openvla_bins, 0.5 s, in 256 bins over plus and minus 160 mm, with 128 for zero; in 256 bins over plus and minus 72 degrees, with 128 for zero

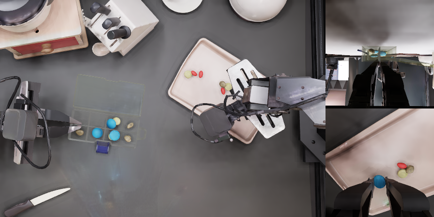R 171 -18 702, -9 4 100, -49 -87 -1, 16. L -174 32 648, 84 10 54, 9 -99 6, 0. Camera 702, 12 -4 -99

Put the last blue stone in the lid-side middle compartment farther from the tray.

49 140 92 144 129 91 0 127 128 128 128 127 129 0
